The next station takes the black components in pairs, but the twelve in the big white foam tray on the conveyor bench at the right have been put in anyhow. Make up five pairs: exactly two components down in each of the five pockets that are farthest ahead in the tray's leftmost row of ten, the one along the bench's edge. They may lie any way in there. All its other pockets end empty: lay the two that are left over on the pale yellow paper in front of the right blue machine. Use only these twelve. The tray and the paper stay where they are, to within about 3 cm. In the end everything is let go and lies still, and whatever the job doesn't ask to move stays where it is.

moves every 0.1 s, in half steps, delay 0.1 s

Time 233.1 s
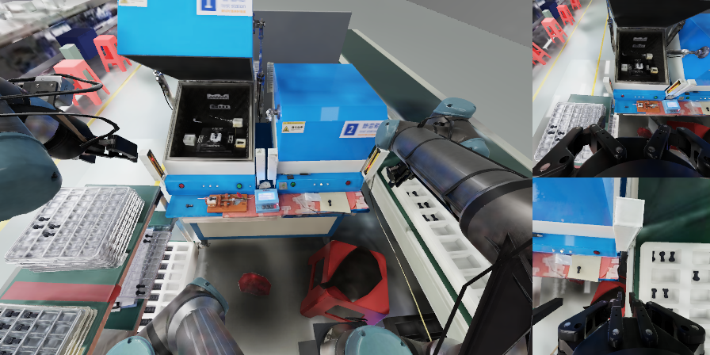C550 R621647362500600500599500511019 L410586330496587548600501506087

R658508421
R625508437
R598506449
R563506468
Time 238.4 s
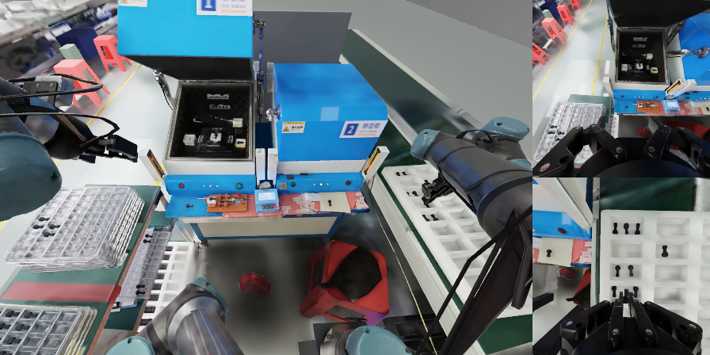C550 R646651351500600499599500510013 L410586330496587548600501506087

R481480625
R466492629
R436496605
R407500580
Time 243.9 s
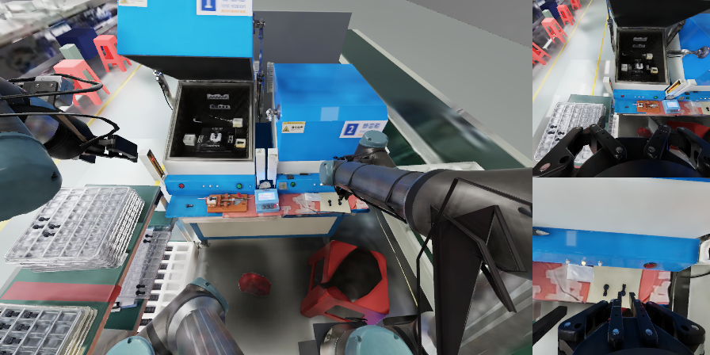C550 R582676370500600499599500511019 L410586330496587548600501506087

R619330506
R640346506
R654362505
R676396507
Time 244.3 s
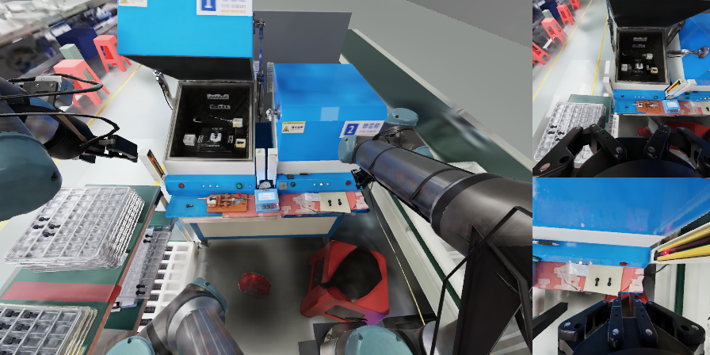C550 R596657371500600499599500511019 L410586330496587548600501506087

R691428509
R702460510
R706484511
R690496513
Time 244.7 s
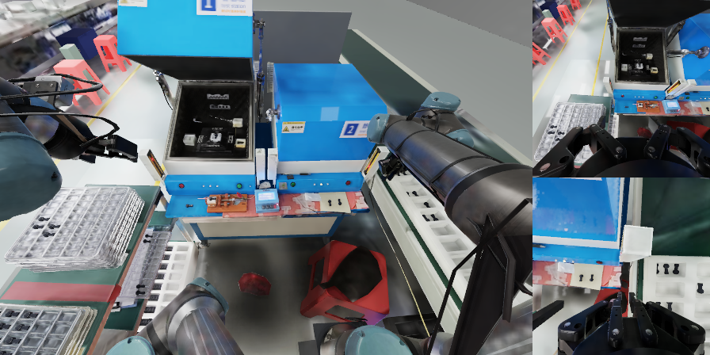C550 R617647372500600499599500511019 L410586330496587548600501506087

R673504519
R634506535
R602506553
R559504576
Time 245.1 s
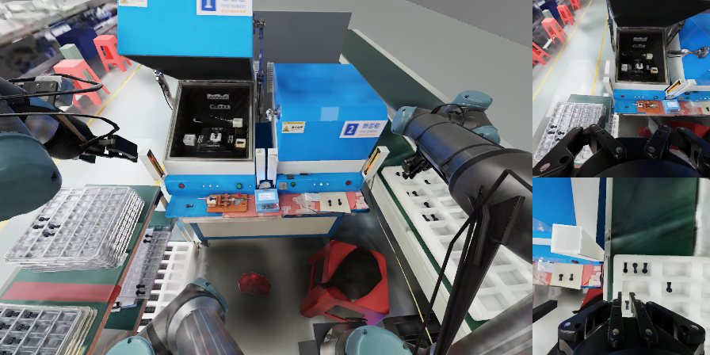C550 R638647375500600499599500510019 L410586330496587548600501506087

R525504595
R505502591
R493502580
R490502557
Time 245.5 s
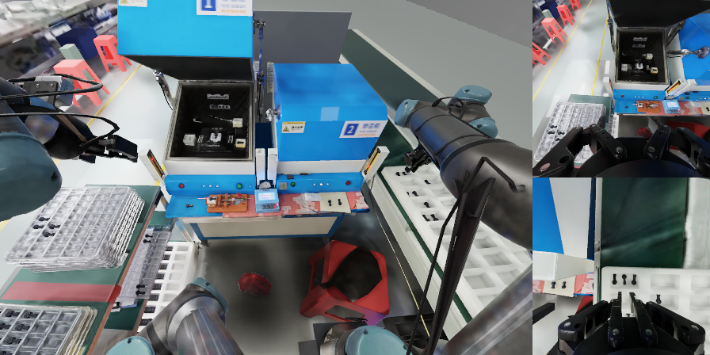C550 R643648383500600499599500510019 L410586330496587548600501506087

R494502535
R496500520
R499500511
R499500504
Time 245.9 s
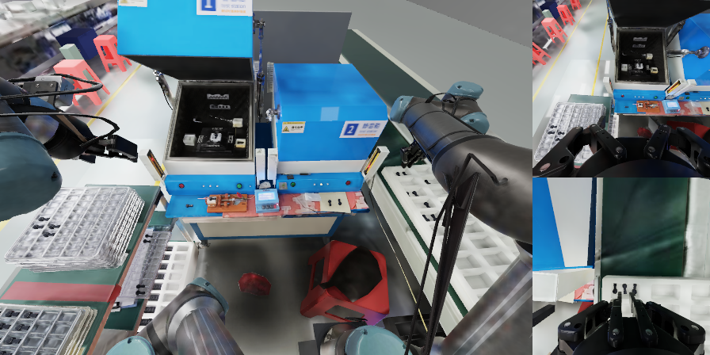C550 R642648389500600499599500510019 L410586330496587548600501506087

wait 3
R502518501
R502536501
R502558501
R502576499
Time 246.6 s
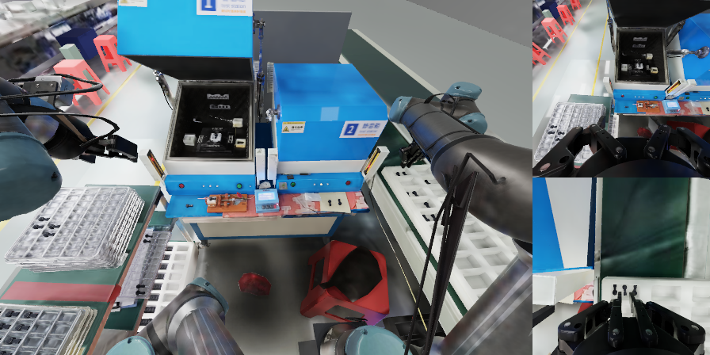C550 R642649390500600500599500510019 L410586330496587548600501506087

R502572499
R502566499
R502552499
R502540499
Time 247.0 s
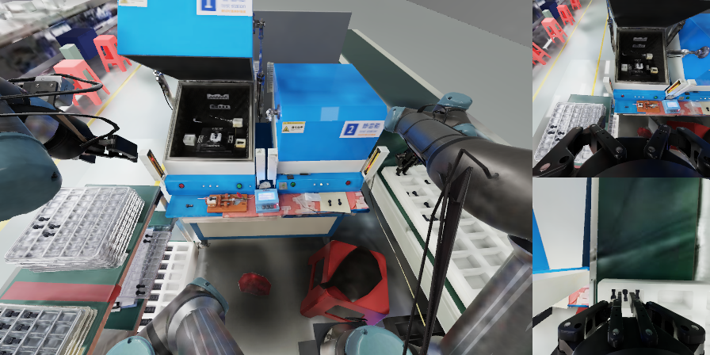C550 R642657390500600500599500510019 L410586330496587548600501506087

R502528499
R502522499
R501514498500500500481
R501510498500500500481
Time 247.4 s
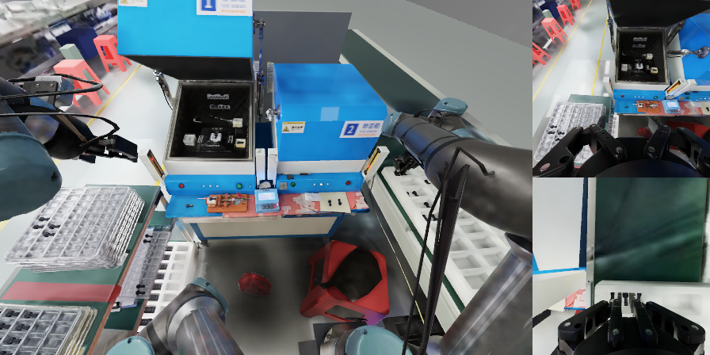C550 R642661390500600500599500510019 L410586330496587548600501506087

R501506498500500500481
R502504499
R502502499500500500488
R502502499500500500488
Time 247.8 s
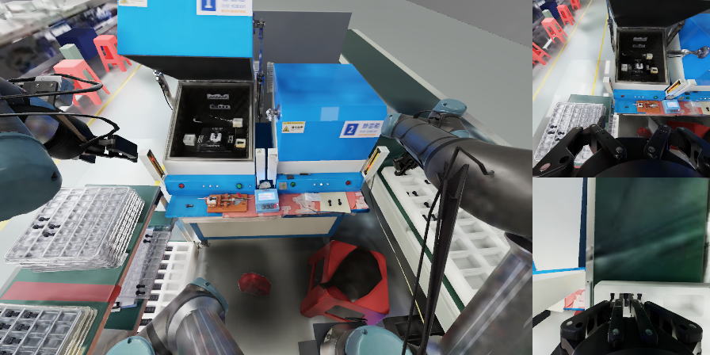C550 R642662390500600500599500510013 L410586330496587548600501506087

R501502498500500500488
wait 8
R501486498
R501472498
R501444498
R502416499
R505410490
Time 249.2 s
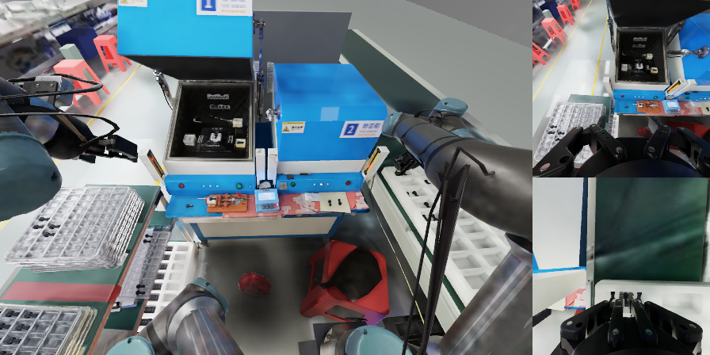C550 R642661390500600499599500510013 L410586330496587548600501506087

R509416476
R520436450
R528454429
R530470426
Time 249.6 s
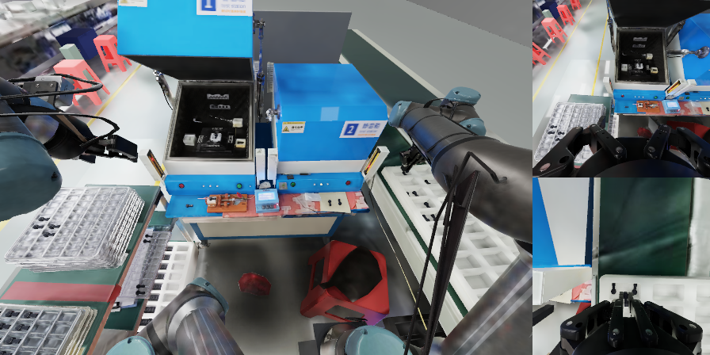C550 R643651387500600499599500510013 L410586330496587548600501506087

R528482429
R520488448
R513492467
R507494481
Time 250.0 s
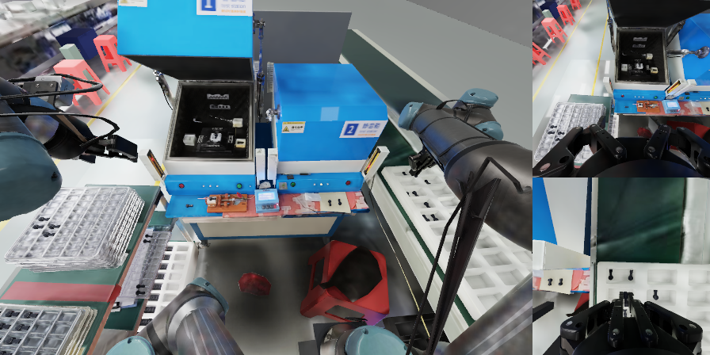C550 R646648379500600499599500510013 L410586330496587548600501506087

R503494491
R503494495
R501494498
R502496499
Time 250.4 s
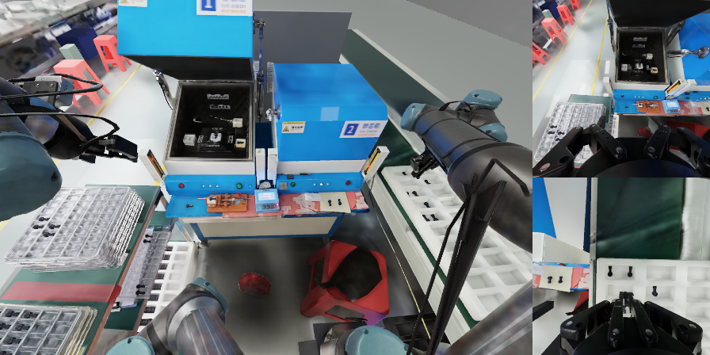C550 R647648377500600499599500510013 L410586330496587548600501506087

hold
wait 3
R499516502
R499530502
R499554502
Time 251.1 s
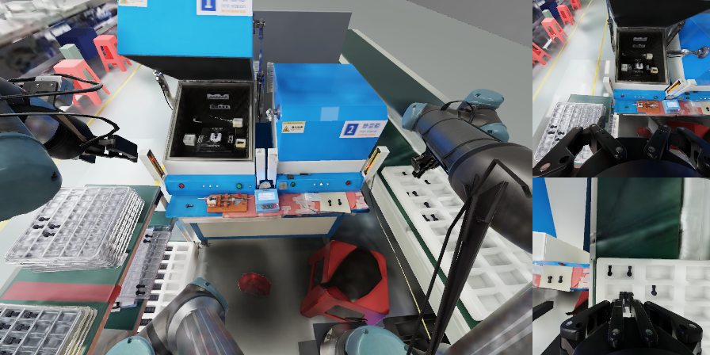C550 R647648377500600500599500510013 L410586330496587548600501506087

R498576501
R498578501
R498574501
R498560499
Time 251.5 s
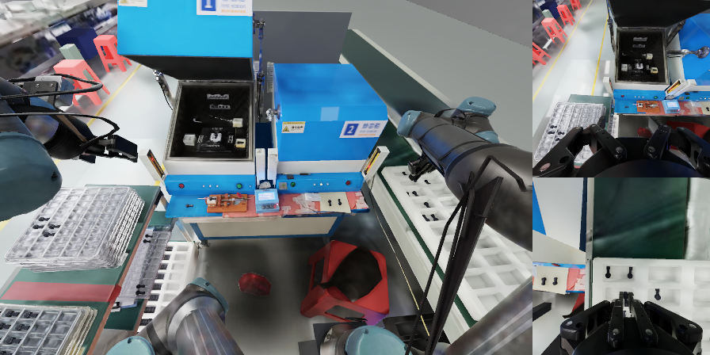C550 R647654378500600500599500510013 L410586330496587548600501506087

R498548499
R498534499500500500514
R498522499500500500506
R498514499500500500506
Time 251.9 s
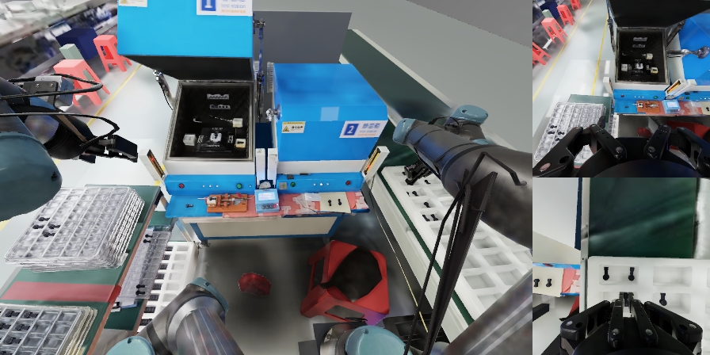C550 R647660378500600500599500510013 L410586330496587548600501506087

R498510499498500501506
R498508499
R498508499
R498506501
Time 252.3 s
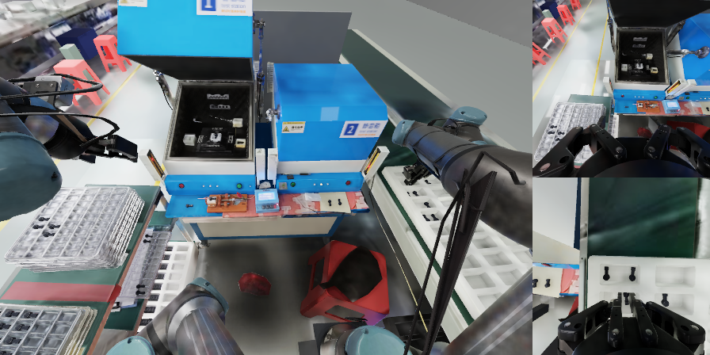C550 R647661378500600500599499510019 L410586330496587548600501506087

R498504501
R498504501
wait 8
R500486500
R500472500
R500444500
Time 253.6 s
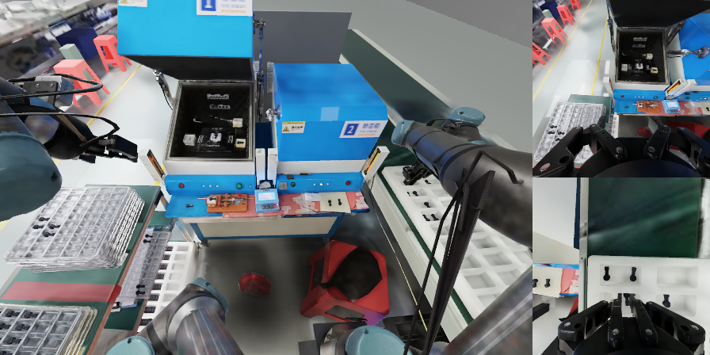C550 R647661377500600499599500510019 L410586330496587548600501506087

R502418501
R513414502
R525418501
R559438501502500499506
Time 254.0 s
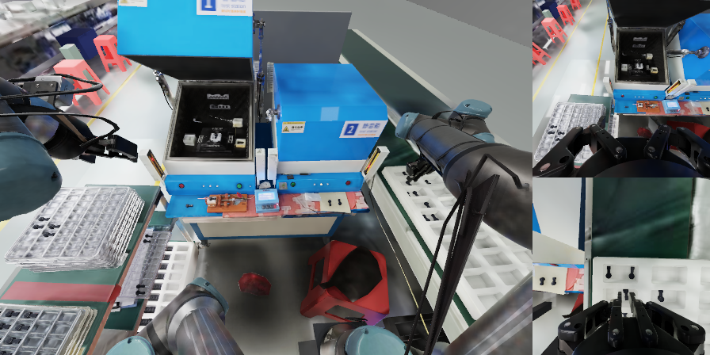C550 R647655378500600499599500510019 L410586330496587548600501506087

R588454500502500499506
R609470502502500499506
R618486502500500500506
R605492502
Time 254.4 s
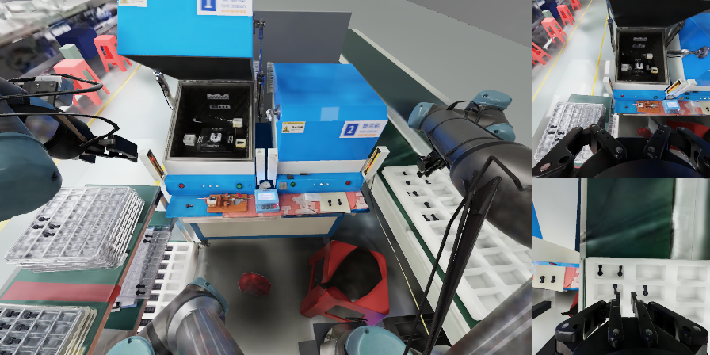C550 R655648378500600500599500511025 L410586330496587548600501506087

R588496500
R560498498
R537498499
R520498498
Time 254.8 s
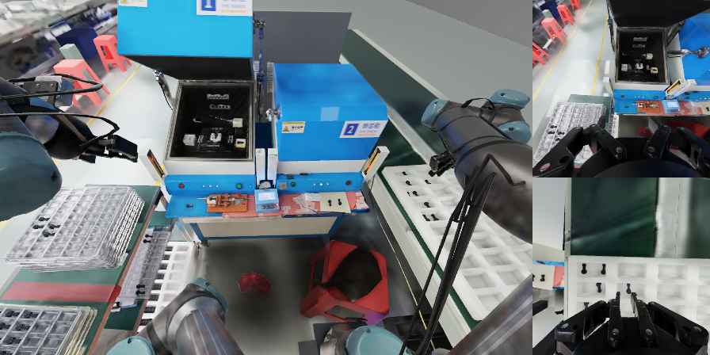C550 R666648378500600499599500511025 L410586330496587548600501506087

R512498498
R506498498
R504498499
R504498499
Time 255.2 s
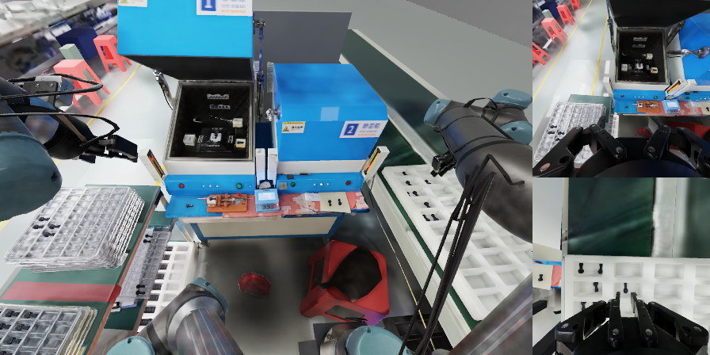C550 R668648378500600499599500511025 L410586330496587548600501506087

R504498499
R504498499
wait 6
R500518500
R502536501
R502558501
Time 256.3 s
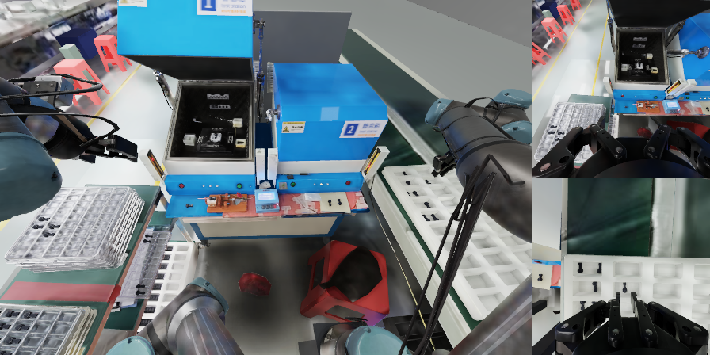C550 R668648378500600500599500511025 L410586330496587548600501506087

R504576499
R502574499
R502568499
R499554498
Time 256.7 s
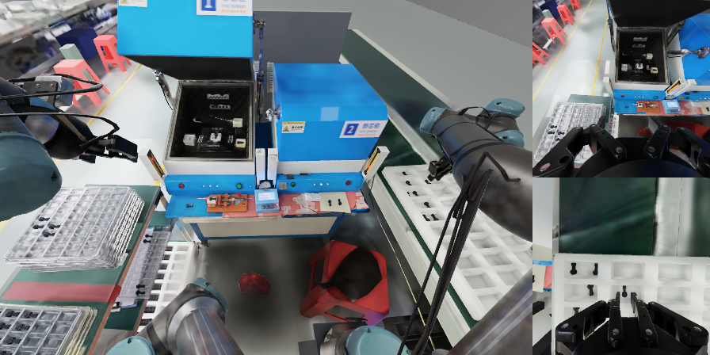C550 R669655378500600500599500511025 L410586330496587548600501506087

R499540498
R499530498
R500522500
R500514500500500500476
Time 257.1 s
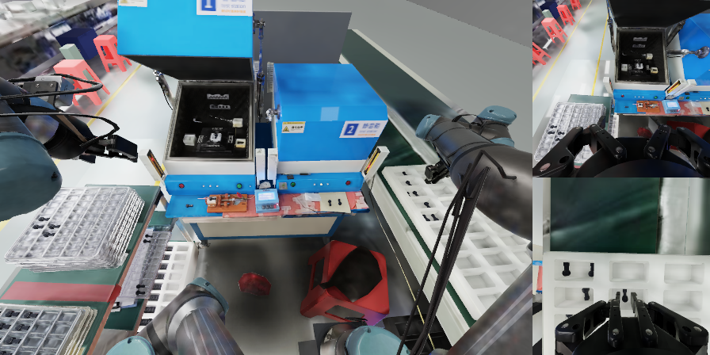C550 R669661378500600500599500511025 L410586330496587548600501506087

R500508500500500500476
R500506500500500500476
hold
R499504498501500502488
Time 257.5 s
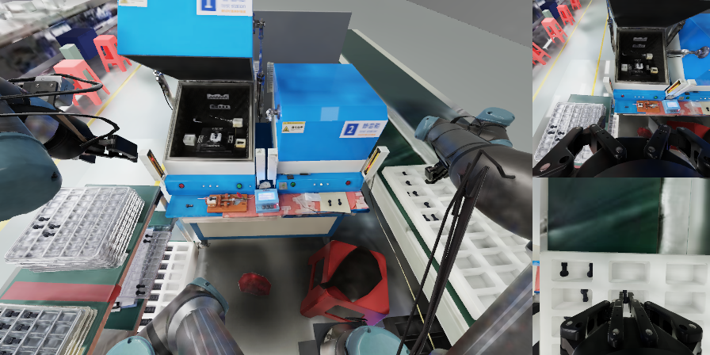C550 R669662378500600500599500511013 L410586330496587548600501506087

R499502498501500502488
R499502498501500502488
hold
hold
hold
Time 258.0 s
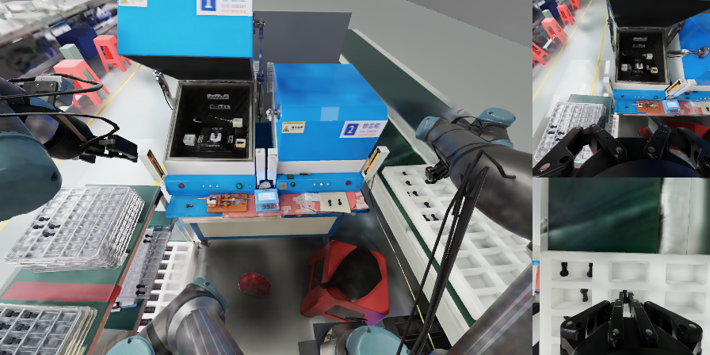C550 R669662378500600500599500511013 L410586330496587548600501506087

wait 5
R498484501
R498468501
R498440501
R499412502
R482406501
R464412498
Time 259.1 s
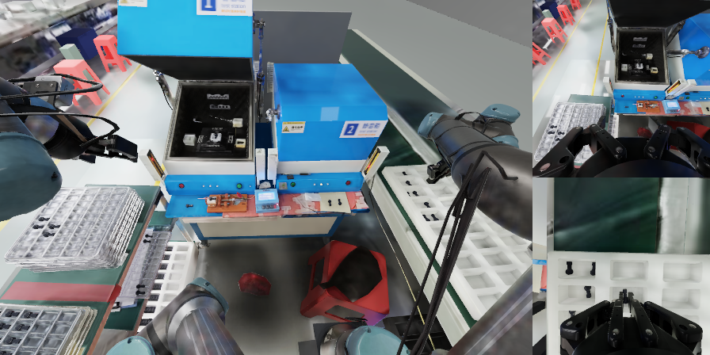C550 R669657378499600499599501510013 L410586330496587548600501506087

R421434495
R383454492
R360472488
R352482488
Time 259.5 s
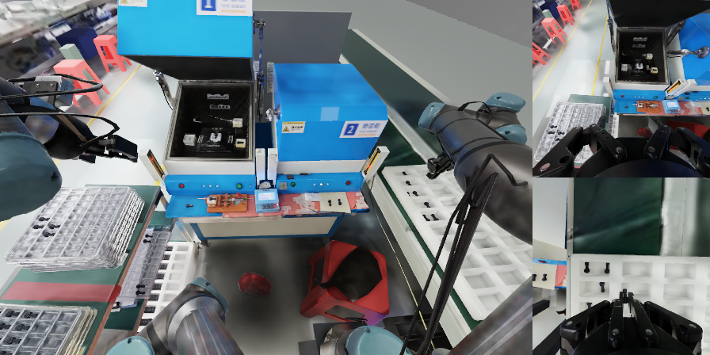C550 R661650377499600499599501510013 L410586330496587548600501506087

R372488491
R395490492
R429492494
R458492498
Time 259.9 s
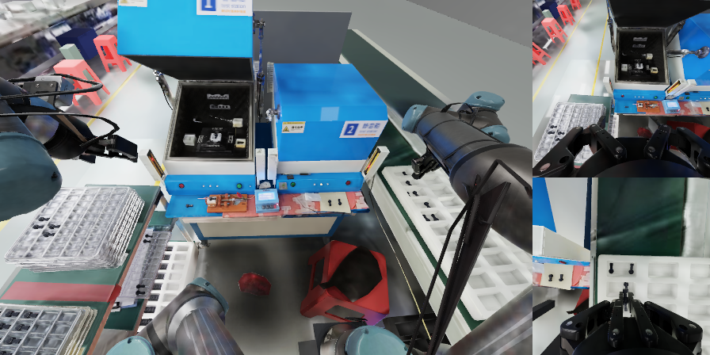C550 R645649375499600499599501510013 L410586330496587548600501506087

R477492501
R488492502
R494492502
R497492503
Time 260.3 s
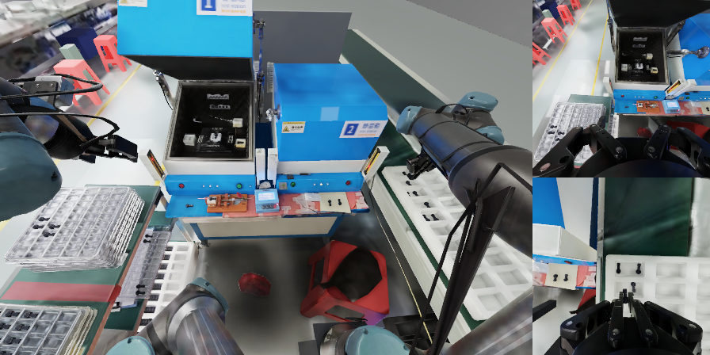C550 R641649375499600499599501510013 L410586330496587548600501506087

R499492502
R499492502
R499492502
R499492502
R499494502
R499494502
hold
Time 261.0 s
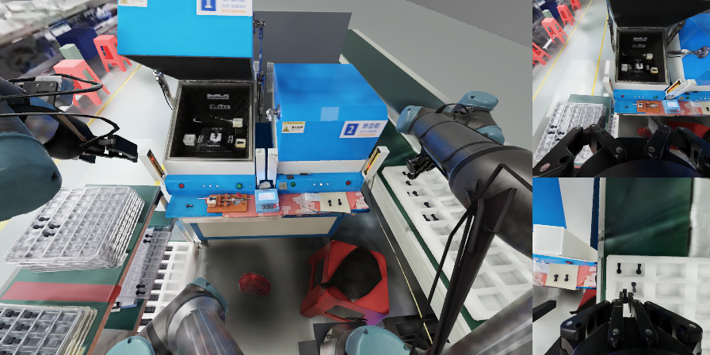C550 R641648375499600500599501510013 L410586330496587548600501506087

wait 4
R501516502
R501530502
R501552502
R501574502
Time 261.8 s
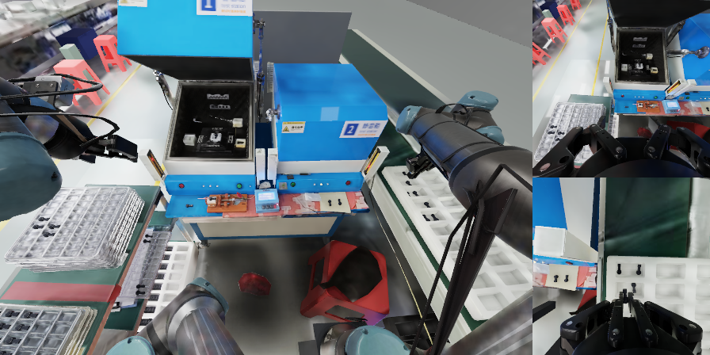C550 R641648375500600500599500511013 L410586330496587548600501506087

R501576502
R500572500
R500560500
R499548498
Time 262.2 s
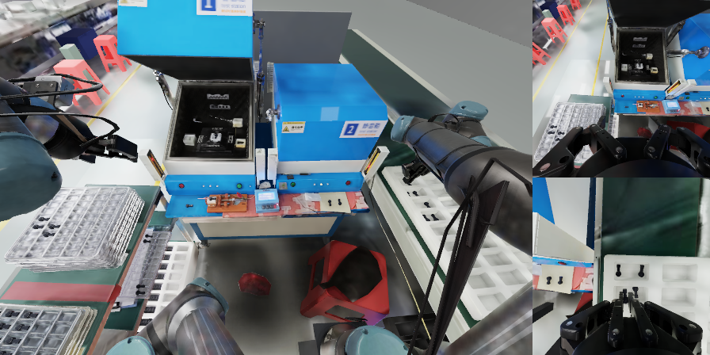C550 R641655376500600500599500511013 L410586330496587548600501506087

R499534498500500500514
R499522498500500500506
R500514500500500500506
R500510500498500501506
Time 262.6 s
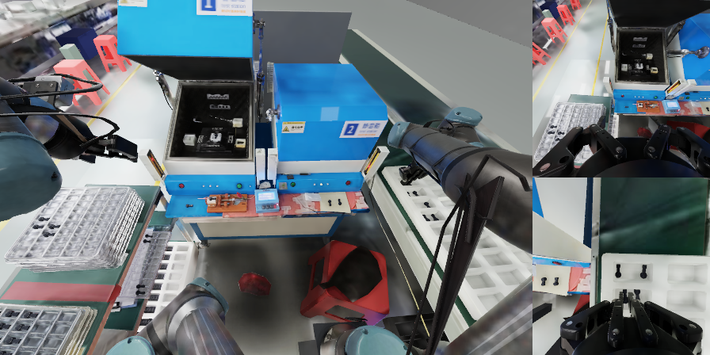C550 R641660376500600501599500511017 L410586330496587548600501506087

R500508500
R500508500
R500506500
R500504500
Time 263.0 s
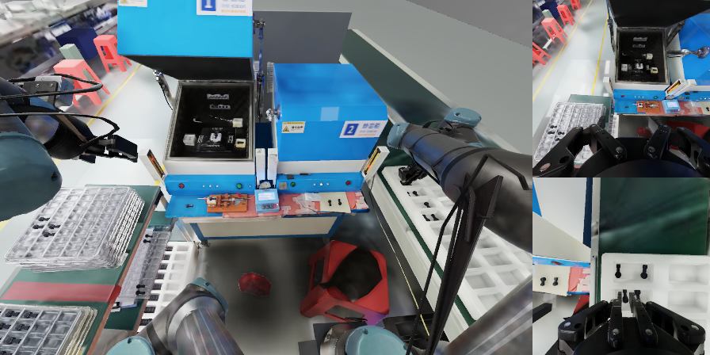C550 R641661376500600500599500511019 L410586330496587548600501506087

hold
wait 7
R500482500
R500464500
R501428496
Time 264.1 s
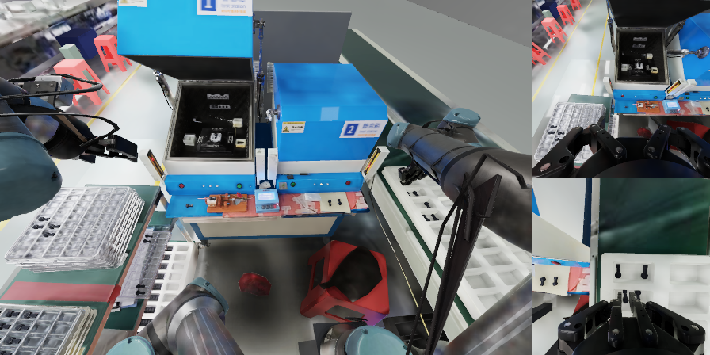C550 R641661376499600499599501511019 L410586330496587548600501506087

R502396493
R510368465501500498540
R517350438501500498540
R527334404502500499540
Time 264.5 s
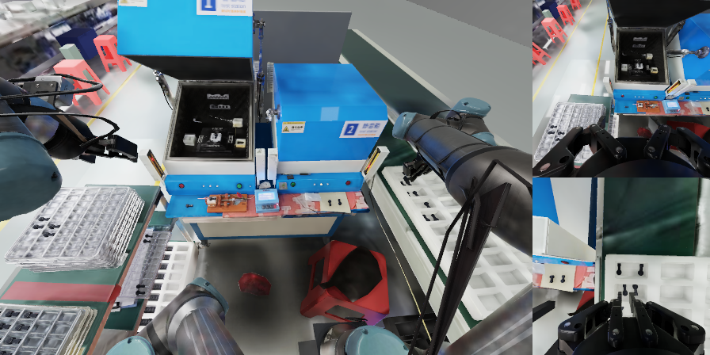C550 R641651374499600499599501511019 L410586330496587548600501506087

R533326381502502499540
R536320366502502499540
R538318357500500500537
R534332364500500500529
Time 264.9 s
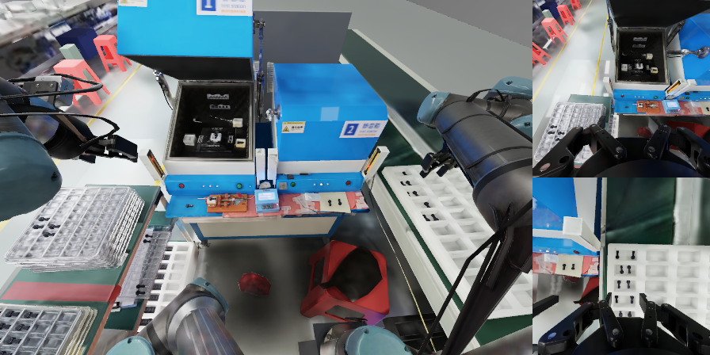C550 R645631362500600500599500510059 L410586330496587548600501506087

R532346373500500500529
R525376398500500500514
R520402421
R513434448
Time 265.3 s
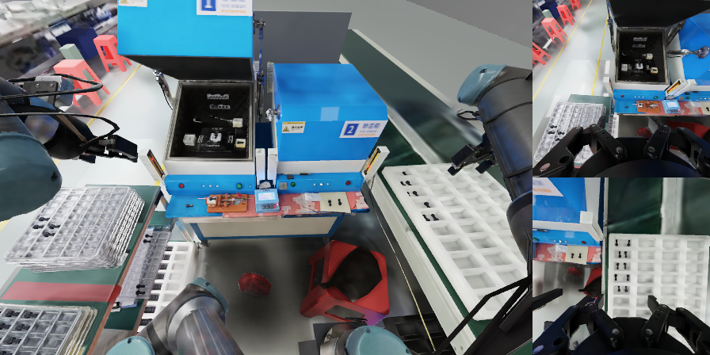C550 R649613347500600499599500510088 L410586330496587548600501506087

R508460466
R505476482
R503488489
R502492493
